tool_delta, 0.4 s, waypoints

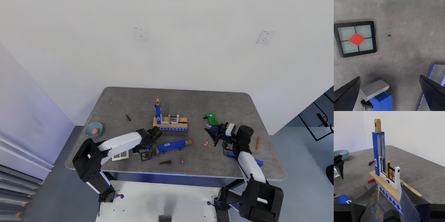R 233 648 417, -80 13 58, 59 4 81, 24. L -95 814 384, -2 96 29, -20 -28 94, 75. Camera 890, 1 77 64, 100 -1 0

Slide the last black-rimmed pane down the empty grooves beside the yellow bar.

R500500500500500500500 L541464515534505495501
